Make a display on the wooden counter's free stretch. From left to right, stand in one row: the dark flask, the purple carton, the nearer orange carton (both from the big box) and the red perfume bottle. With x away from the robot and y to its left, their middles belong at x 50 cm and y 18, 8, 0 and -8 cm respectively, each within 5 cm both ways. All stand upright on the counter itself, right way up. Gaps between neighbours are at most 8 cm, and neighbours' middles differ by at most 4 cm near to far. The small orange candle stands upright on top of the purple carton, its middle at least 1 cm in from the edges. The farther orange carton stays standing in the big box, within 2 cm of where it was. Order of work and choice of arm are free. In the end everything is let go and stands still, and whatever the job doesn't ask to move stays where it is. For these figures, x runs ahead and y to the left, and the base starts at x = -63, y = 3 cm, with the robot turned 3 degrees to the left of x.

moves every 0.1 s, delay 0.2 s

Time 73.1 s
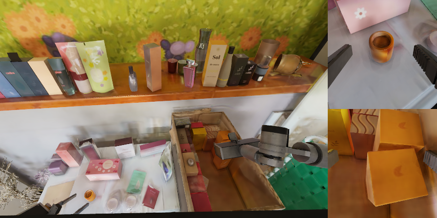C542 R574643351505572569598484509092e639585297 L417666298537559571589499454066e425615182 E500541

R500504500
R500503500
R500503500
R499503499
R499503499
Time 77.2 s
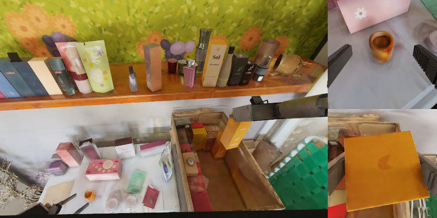C542 R573593349494574567600499509058e644554301 L417666298537559571589499454066e425615182 E500541

hold
hold
R500491500
R500482500
R500469500
R500460500
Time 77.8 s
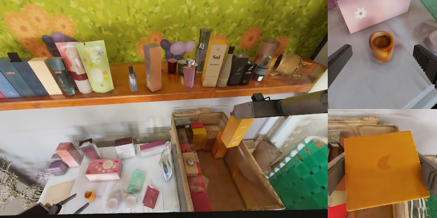C542 R573590348495574567600499509058e643551301 L417666298537559571589499454066e425615182 E500541

R500454501
R499453500
R499453500
R500453500
R499462500
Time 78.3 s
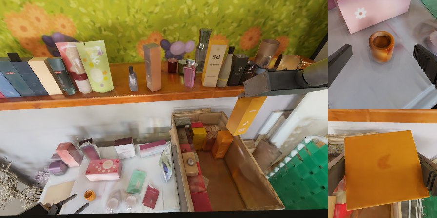C542 R573570349495574567600499509058e640540302 L417666298537559571589499454066e425615182 E500541

R499470500
R495484503
R491494506501499501490
R489498507
R489498507500498500490
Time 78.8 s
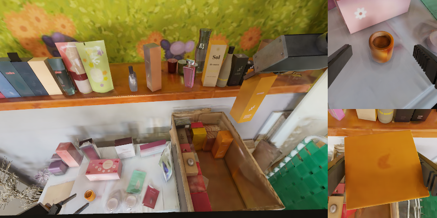C542 R572555350494574567600500509058e635531302 L417666298537559571589499454066e425615182 E500541

R489498507
R490498508
R489498508500498500490
R489498507
R489498507
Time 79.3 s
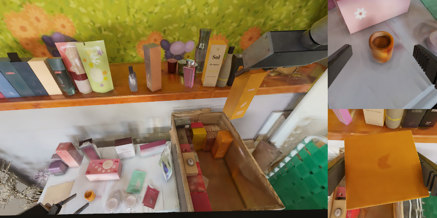C542 R565554354492574567599500512058e631531305 L417666298537559571589499454066e425615182 E500541

R489498508500498500490
R489498508
R489498507
R489498507500498500490
R489498508
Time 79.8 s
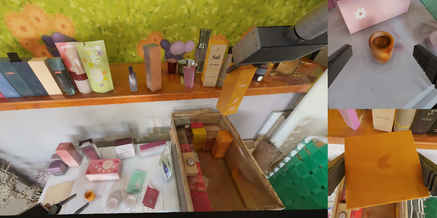C542 R560553358490574567599500514058e626531307 L417666298537559571589499454066e425615182 E500541

R489498508
R489498507500498500490
R489498507
R489498508
R489498508500498500490
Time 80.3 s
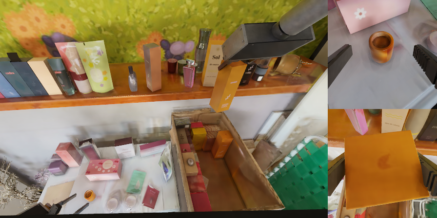C542 R554552361488574566598500518057e622530309 L417666298537559571589499454066e425615182 E500541

R489498507
R489498507500499500490
R489498508500498500490
R490498508
R489498508500499500490
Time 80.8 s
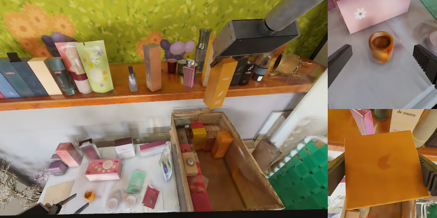C542 R549552366486574566598500520057e618530310 L417666298537559571589499454066e425615182 E500541

R489498507500498500490
R489498507
R489498508500499500490
R489498508500498500490
R489498508
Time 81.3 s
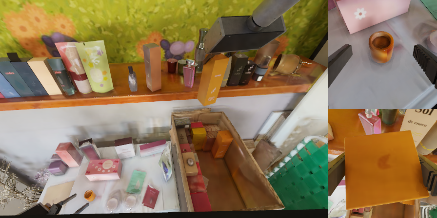C542 R542551370484574565597500523057e612530312 L417666298537559571589499454066e425615182 E500541

R489498508500499500490
R489498507500498500490
R489499508
R489499508500498500490
R489498508
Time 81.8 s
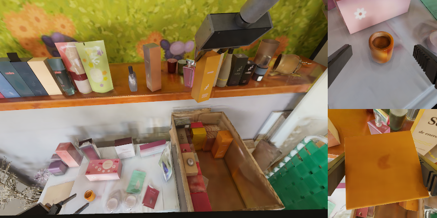C542 R537550374483574565597500526057e608529312 L417666298537559571589499454066e425615182 E500541

R489498508
R489498508500498500490
R489498508
R490498508
R489498507500498500490
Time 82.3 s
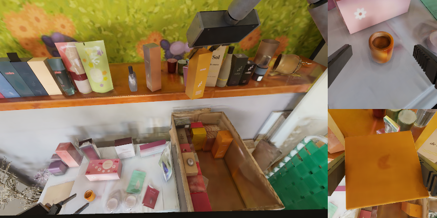C542 R532550378481574564596500528057e603529313 L417666298537559571589499454066e425615182 E500541

R489499508
R489499508500498500490
R490499508
R490498509
R489498509500498500490
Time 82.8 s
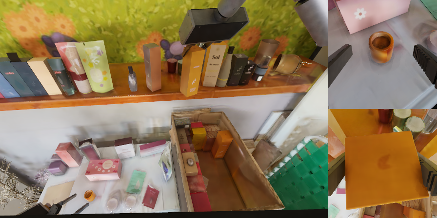C542 R526549383479574563595500531057e597528313 L417666298537559571589499454066e425615182 E500541

R489499508
R490500508
R490500509500498500490
R490500510
R491500510500498500490
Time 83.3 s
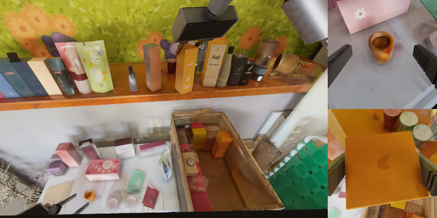C542 R520549388477574563594500534057e591527313 L417666298537559571589499454066e425615182 E500541

R492501510
R493502510
R493502510500499500490
R495501506
R496501505
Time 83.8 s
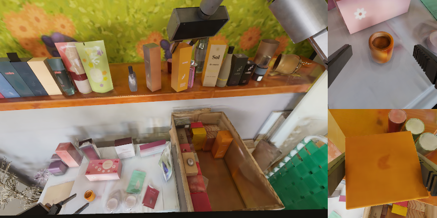C542 R517550393476575562593500536057e586527312 L417666298537559571589499454066e425615182 E500541

R496502507501499500490
R496501507
R496501506
R495501505500499500490
R496502505
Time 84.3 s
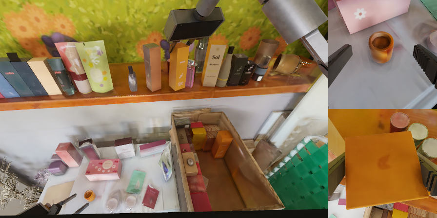C542 R515551396475574562593500537057e583527312 L417666298537559571589499454066e425615182 E500541

R496501505
R497500502
R497500501
R498502503
R497502503
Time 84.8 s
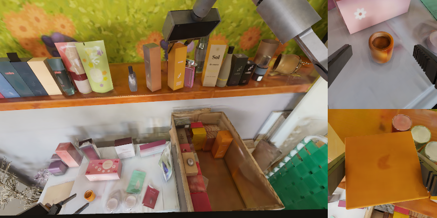C542 R513552398475574562593500538057e581527312 L417666298537559571589499454066e425615182 E500541

R497501502
R497501502
R497502502
R498501502
R499501501
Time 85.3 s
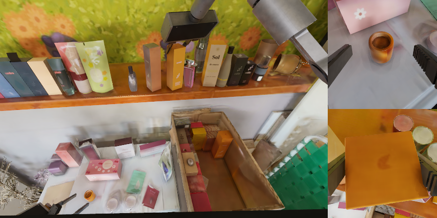C542 R512553400475574562593500537057e579527311 L417666298537559571589499454066e425615182 E500541

R499502500
R499503501
R499504501
R499502501
R500502500
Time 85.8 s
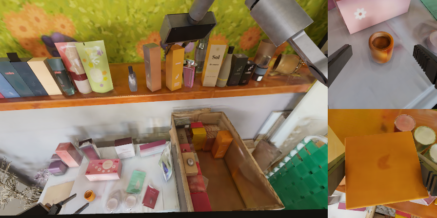C542 R511554400475574562593500538057e578527311 L417666298537559571589499454066e425615182 E500541

R500503500
hold
hold
hold
hold
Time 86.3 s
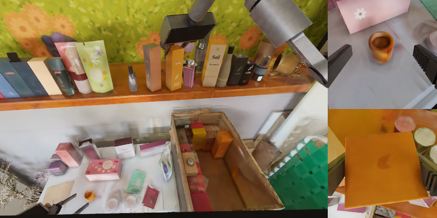C542 R511554401474573563593500538056e579528312 L417666298537559571589499454066e425615182 E500541

R500500500500499500520
R500500500500499500520
R500500500499500500516
hold
hold
